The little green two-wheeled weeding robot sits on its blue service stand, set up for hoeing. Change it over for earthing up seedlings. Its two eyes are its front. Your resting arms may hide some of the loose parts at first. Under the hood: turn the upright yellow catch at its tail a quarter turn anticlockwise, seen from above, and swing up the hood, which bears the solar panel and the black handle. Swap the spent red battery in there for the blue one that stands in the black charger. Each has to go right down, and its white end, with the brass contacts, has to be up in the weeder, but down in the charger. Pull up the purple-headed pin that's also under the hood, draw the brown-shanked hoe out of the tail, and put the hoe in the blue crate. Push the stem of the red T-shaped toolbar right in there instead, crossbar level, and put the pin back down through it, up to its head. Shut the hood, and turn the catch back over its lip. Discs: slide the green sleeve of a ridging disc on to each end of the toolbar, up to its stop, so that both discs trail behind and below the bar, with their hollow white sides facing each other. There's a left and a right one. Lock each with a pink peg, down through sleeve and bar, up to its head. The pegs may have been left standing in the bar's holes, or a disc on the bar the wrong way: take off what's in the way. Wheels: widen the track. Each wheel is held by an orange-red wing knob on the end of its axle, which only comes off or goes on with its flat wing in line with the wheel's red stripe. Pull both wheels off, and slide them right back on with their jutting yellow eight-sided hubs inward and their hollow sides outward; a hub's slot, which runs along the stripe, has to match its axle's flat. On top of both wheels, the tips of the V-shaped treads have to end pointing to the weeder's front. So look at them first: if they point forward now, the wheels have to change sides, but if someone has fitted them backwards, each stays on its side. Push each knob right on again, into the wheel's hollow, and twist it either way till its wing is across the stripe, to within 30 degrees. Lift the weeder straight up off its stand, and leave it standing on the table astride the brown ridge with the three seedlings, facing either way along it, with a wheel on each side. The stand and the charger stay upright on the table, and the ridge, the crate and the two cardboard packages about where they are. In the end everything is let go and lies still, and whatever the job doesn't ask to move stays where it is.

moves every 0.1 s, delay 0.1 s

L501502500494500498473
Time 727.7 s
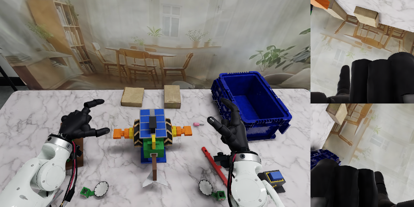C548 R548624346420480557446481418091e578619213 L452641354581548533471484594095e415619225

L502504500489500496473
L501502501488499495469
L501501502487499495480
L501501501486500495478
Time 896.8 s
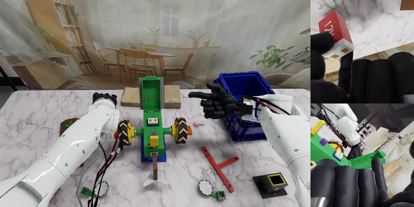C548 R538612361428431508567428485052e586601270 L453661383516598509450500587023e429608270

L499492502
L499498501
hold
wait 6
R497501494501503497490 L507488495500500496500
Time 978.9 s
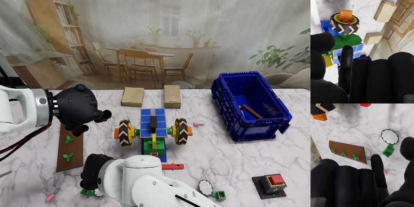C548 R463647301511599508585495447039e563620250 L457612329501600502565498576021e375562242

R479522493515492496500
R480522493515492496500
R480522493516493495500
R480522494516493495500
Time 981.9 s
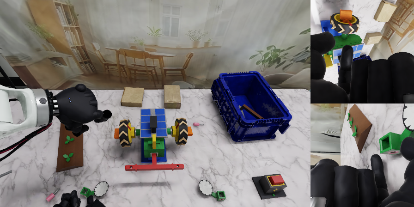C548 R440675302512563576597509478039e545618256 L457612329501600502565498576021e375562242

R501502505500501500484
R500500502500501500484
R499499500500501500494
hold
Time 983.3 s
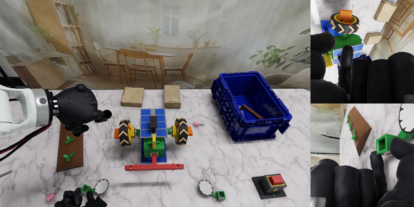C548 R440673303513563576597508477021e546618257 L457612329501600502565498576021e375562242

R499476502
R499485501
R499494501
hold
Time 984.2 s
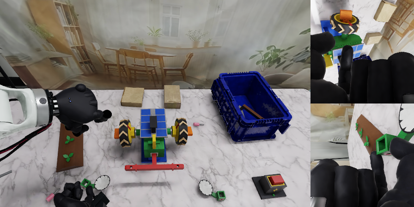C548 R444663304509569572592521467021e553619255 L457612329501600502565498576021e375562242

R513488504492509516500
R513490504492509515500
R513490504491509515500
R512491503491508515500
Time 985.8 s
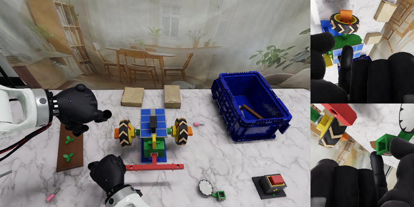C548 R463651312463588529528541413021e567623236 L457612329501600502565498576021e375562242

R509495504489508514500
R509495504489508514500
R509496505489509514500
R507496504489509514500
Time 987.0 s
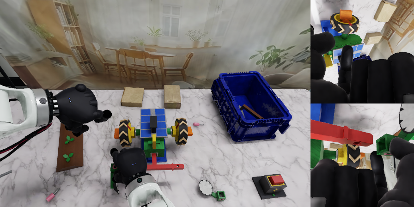C548 R472648315436575514496514401021e567624226 L457612329501600502565498576021e375562242

R504500501
hold
hold
hold
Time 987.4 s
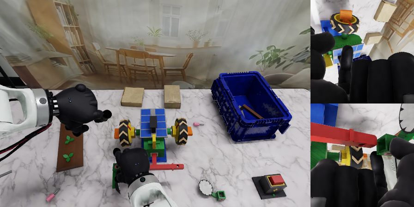C548 R473648315435575513495513401021e568623225 L457612329501600502565498576021e375562242

R502501501
R504502502500500498500
R508502501
R509500501
R511500501
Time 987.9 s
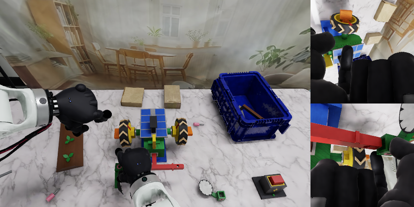C548 R475649315437576513495513401021e569623225 L457612329501600502565498576021e375562242

R511500500
R512500500
R512499500
R510500500
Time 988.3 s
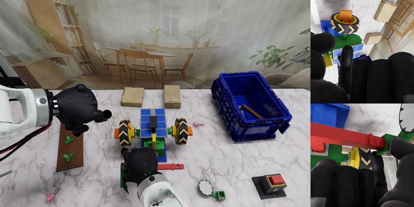C548 R480649315437576513495513401021e573622224 L457612329501600502565498576021e375562242

R508500500
R505500500
R505500500
R506499500
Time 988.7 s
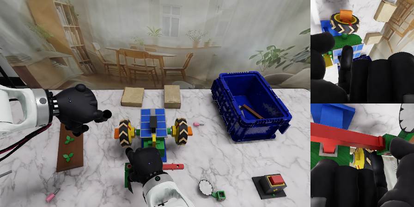C548 R483649316437576513495513401021e575622223 L457612329501600502565498576021e375562242

R508500500
R506500500
R503500501
R502500501
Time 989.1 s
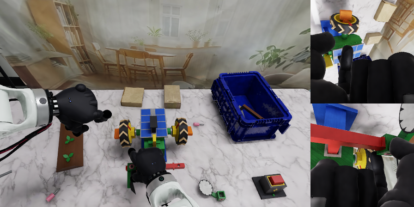C548 R484649315436576513495513401021e576621223 L457612329501600502565498576021e375562242

R502500501
R502500501
R502500501
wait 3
R501500501501500500527
R501500501500500500527
R499500500500500500515
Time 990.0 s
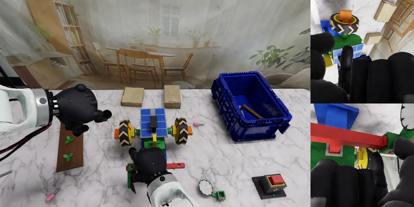C548 R486649316437576514495514401039e577621222 L457612329501600502565498576021e375562242

R497500498
R497500498
R498500499
hold
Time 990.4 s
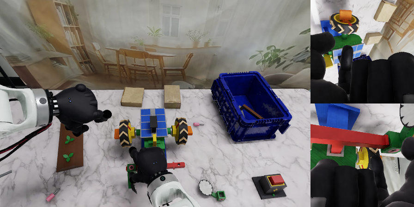C548 R485649316437576514495514401041e578621222 L457612329501600502565498576021e375562242

R504488497
R510476495
R516467495501499499500
R518466495501499498500
R515470496
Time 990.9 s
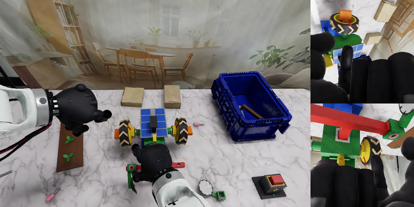C548 R490638313438577513496513401041e582619222 L457612329501600502565498576021e375562243

R519473498501499498500 L508504496501502500519
R526475499501498497500 L515508492501504500519
R526477501501499497500 L517510489500504500509
R528482503501499498500 L521513489503505501500
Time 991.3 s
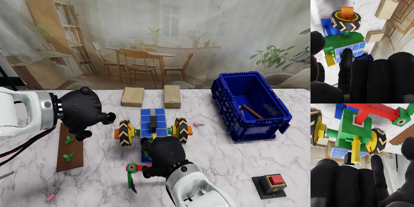C548 R499629313440579512499514401041e591615222 L461614327501600504568497573038e376563244

R532486505501499498500 L527516488505506501500
R534488507501500497500 L530518485504507501500
R534489507501500497500 L530518486505507501500
R536490508 L531519487506507501500
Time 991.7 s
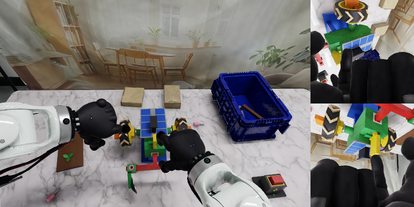C548 R511624315442581511501514401041e600608221 L471620324498599513574492567038e378568248

R538491509501499497500 L532520486505507501500
R538492509501499497500 L532520485505507502500
R538493510501500497500 L532520486505507502500
R537495509 L533520485505507501500
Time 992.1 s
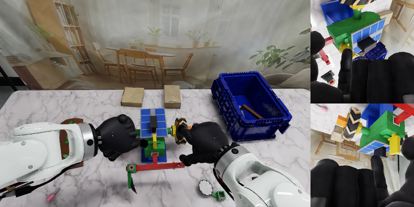C548 R525621318444582510503514401041e609599219 L484627320497597523580489558038e382574253

R537499510501500498500 L532520486506506501500
R537503510501499498500e517475494 L531521486506506502500
R538504510e515476495 L531521486505507502500
R537508511500499498500 L531521487505507502500e519525509
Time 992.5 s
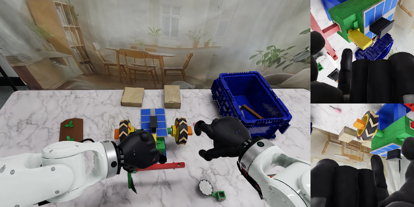C548 R539621321445583510505515401041e615591216 L496634315497594533586485549038e388582258

R536513512 L531521488506506502500e520526508
R536515513499500499500 L531521487505506502500
R523510508 L519514491502504501500
R509503504 L518514491503504501500
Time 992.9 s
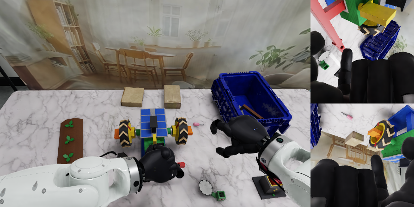C548 R551626326445583508506514401041e617587215 L507640311498592540590484541038e396591262

L524517491506505502500
L531521486506507502500
L531521487506507502500
L530521487506506502500
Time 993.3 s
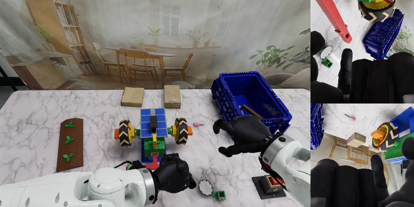C548 R551626326446583508506514401041e617587215 L518646308499587550593483532038e403596265

L531521487506506502500
L531522487505507503500
L530522487506507503500
L530521488507507502500e527516501
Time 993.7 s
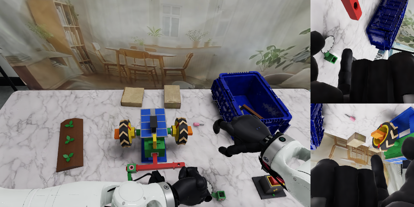C548 R551626326446583508506514401041e617587215 L531654304501581558596483522038e414602268

L531521487506507502500
L530521487505506503500
L530520487506506503500
L529520487507507502500
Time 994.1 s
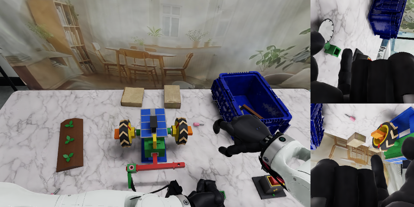C548 R551626326446583508506514401041e617587215 L543661300504575566598484511038e425607269

L526519488506506502500
L521517490505505503500
L518513492504504502500
L510508495502503501500
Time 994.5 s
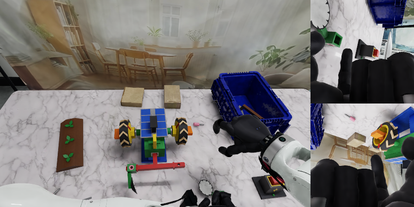C548 R551626326446583508506514401041e617587215 L552667297507570571599486503038e434609270

L507508495502503501500
L507508495504503502500
L508508494504503502500
L506507495503502502500
